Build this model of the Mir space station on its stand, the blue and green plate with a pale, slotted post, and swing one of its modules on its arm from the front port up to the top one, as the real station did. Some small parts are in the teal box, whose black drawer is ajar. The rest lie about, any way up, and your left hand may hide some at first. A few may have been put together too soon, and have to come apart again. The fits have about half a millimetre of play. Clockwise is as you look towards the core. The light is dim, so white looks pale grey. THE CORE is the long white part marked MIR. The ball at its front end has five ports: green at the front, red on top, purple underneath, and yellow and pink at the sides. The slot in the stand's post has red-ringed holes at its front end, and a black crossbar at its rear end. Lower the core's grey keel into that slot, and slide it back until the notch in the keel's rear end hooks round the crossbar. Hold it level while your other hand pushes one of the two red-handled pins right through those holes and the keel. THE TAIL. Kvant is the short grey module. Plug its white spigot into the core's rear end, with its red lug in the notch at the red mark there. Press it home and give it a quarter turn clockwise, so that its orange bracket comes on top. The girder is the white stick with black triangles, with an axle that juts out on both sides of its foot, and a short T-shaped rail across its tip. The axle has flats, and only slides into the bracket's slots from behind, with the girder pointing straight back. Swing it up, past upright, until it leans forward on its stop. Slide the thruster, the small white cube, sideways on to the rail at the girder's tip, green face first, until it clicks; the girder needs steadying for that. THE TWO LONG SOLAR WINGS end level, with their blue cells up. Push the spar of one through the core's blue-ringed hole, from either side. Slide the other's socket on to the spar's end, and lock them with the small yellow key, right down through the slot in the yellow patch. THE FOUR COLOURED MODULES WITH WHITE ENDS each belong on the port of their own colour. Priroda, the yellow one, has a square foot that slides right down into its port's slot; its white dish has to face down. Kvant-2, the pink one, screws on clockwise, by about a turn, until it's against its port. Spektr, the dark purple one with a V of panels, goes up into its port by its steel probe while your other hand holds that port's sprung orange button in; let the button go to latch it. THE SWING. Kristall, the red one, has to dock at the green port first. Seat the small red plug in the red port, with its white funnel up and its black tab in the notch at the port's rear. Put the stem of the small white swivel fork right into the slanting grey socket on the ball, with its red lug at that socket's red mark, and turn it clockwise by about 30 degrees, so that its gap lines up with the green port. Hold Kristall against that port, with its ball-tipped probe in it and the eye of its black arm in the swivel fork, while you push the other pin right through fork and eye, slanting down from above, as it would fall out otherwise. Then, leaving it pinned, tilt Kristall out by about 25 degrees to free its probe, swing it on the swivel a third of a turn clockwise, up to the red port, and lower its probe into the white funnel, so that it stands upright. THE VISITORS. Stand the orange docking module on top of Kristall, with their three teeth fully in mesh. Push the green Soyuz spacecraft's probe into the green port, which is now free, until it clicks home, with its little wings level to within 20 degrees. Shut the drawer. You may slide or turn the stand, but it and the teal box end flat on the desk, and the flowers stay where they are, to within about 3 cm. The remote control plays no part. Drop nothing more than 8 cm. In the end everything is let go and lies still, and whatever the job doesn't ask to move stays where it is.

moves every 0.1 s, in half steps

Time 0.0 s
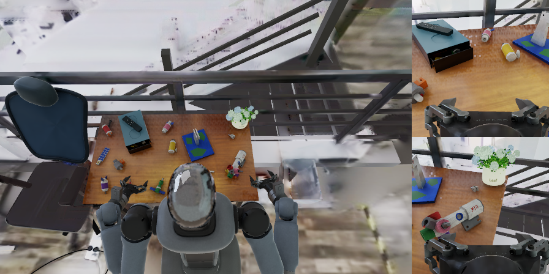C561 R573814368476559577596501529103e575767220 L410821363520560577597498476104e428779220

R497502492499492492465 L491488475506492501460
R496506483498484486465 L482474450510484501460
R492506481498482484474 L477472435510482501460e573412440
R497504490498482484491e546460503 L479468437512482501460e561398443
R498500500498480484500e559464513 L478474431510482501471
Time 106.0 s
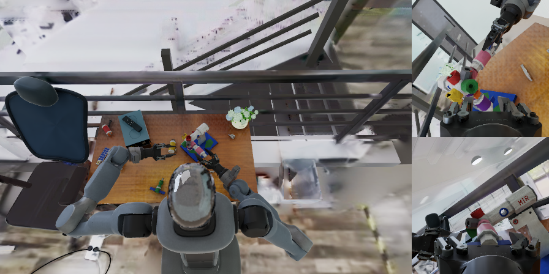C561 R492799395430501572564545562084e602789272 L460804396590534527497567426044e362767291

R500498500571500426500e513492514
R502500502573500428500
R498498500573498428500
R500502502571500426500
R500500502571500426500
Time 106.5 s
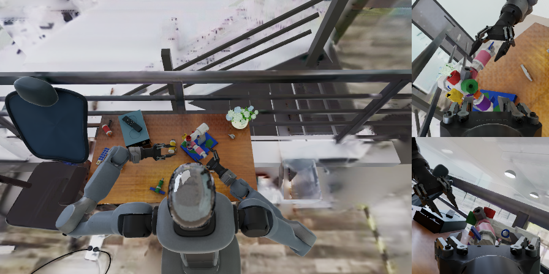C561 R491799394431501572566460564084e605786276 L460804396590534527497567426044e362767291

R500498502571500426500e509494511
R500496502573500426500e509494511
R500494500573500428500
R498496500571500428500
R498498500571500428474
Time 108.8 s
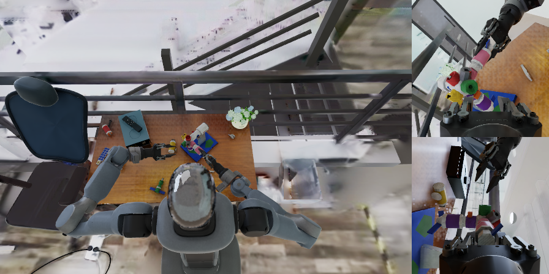C561 R491800394431501572496400497034e611782283 L460804396590534527497567426044e362767291

R498500500475500527490
R498498500475502527490
R500500500475502527490
R500500500475500527490
R500500500475500527490
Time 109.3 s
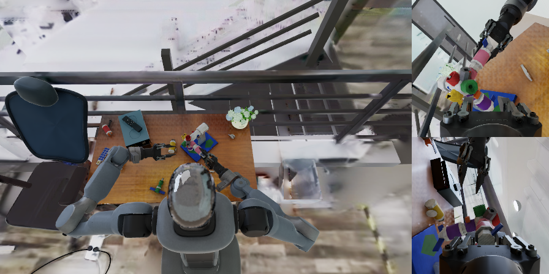C561 R491799394431500572522405521034e609784280 L460804396590534527497567426044e362767291

R498500500473500525490
R498500500473500525490
R500498500475500527490
R500500498475500527490
R500500500475500527490
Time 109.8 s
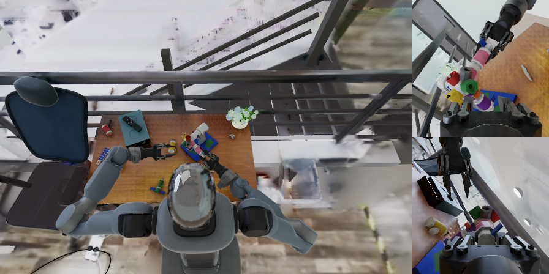C561 R491799394431501572542419541034e607785278 L460804396590534527497567426044e362767291

R498500500475500527490e484512482
R498500500475500525490e484512482
R500500500475500527490
R500500500475500527490
R500502500473500527490
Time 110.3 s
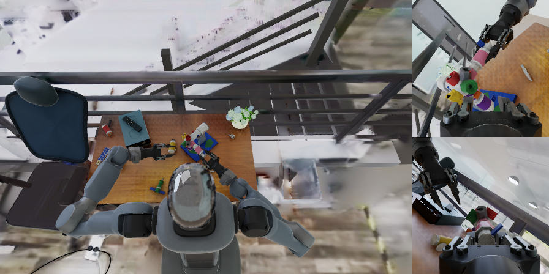C561 R491799395431501572561447559034e604788275 L460804396590534527497567426044e362767291

R500500500473500527490
R500500500475500525490
R500500500475500525490
R500500500475500527490
R500500500475500527490
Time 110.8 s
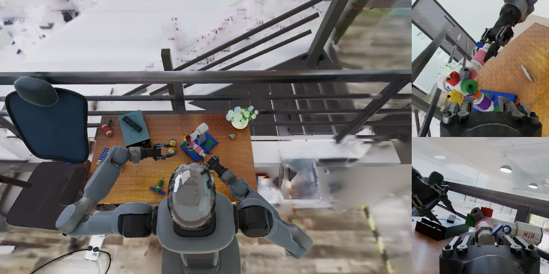C561 R491799395430501572570479568034e601789273 L460804396590534527497567426044e362767291

R500500500475500527490
R500500500475500525490e482512484
R500500500475500525490e480512482
R500500500473500527490
R500500500475500527490
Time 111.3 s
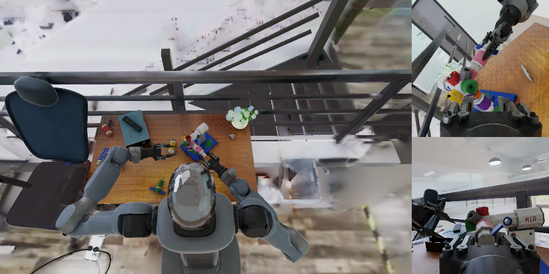C561 R491799395430501572571511569034e598791270 L460804396590534527497567426044e362767291

R500498500475500527490
R500502500473500527490
R500500500475500525490
R500498500475500525490
R500500500475500527490
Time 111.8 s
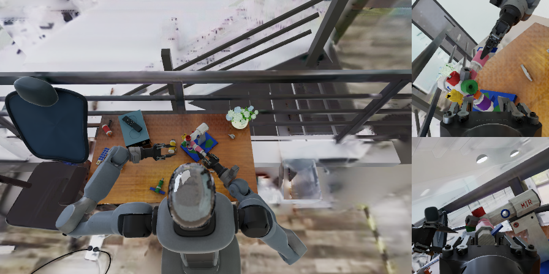C561 R491799395430501571563547562034e595793267 L460804396590534527497567426044e362767291

R500500500486500516490
hold
hold
hold
R500500500491500509490
R500500500482500516490
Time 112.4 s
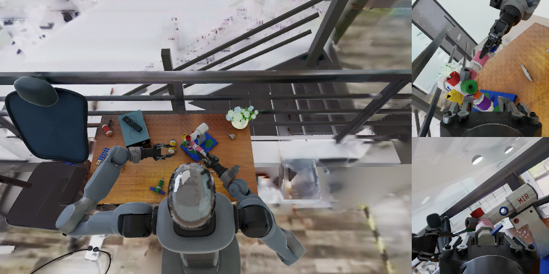C561 R491800395430501571559557557034e593794266 L460804396590534527497567426044e362767291

R502500500482500520490
R502500500482502520490
R500502500480502520490
R500500500480500520490
R500500500500500500490
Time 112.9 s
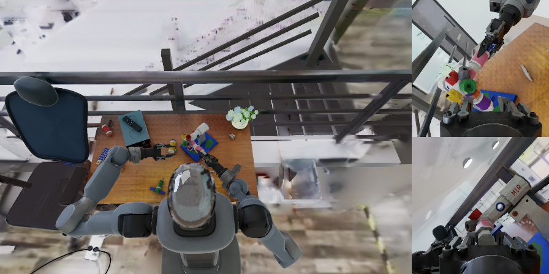C561 R491799396430500571547575546034e590795264 L460804396590534527497567426044e362767291

R500500500500500500490
R502496500495500505490
hold
hold
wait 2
R500502500500500500514
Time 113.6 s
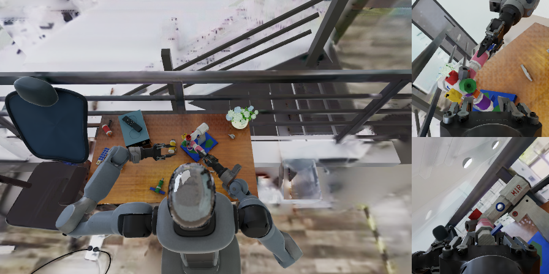C561 R491799396430500571547575546034e590795264 L460804396590534527497567426044e362767291

R500502500500500500512
R500500500500500500510
hold
hold
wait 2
R514500484 L493500489492486501500
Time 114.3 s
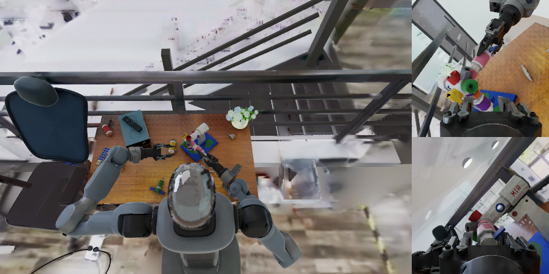C561 R492799395430500571547575546044e591794263 L459804396589534529499566425044e361764290

R530500465 L489498477482472502500
R539502456 L492496463477470503500
R539500458 L496494461477472503500
R539500458 L496496461477472503500
R537498458 L492496465481476504500
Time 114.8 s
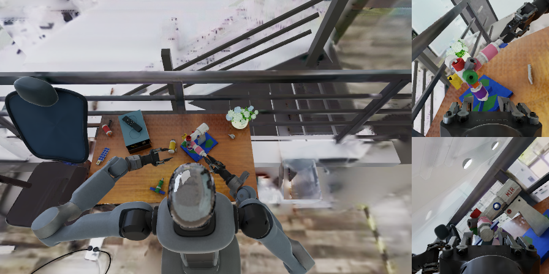C561 R501799385430500572547575546044e598785255 L455803391578542547522552417044e354740283

R521500474 L503500470486488502500e493450487
R505500491 L503514474481484506500e512586429
L504506486478472501500e516650393
L505500507476464501500e513632419
L502506516471460503500e508608451
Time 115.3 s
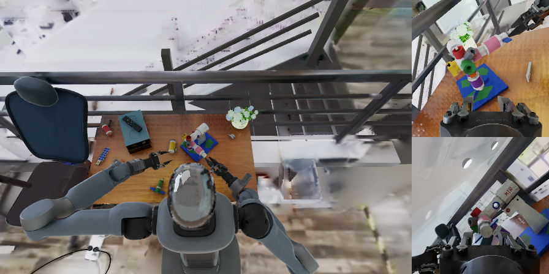C561 R503799383430500572547575546044e599782252 L453806388568552552534540415044e352725286

L503510527470458502500e501566494
L502514530470456502500e508618487
L509508523477468503500e518654480
L495520526475464503500e529682479
L489524529470456502500e528664501
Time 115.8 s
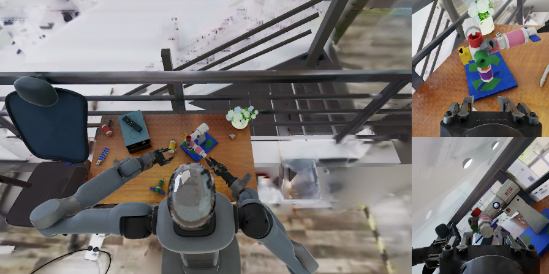C561 R503799383430500571547575546044e599782252 L455809395550565557556525421044e353737291

L472524531468448500500e513576540
L482516530474458501500e500470583
L486516531477466507500
L482516536475464507500e507424616
L477520538473460509500e516438619
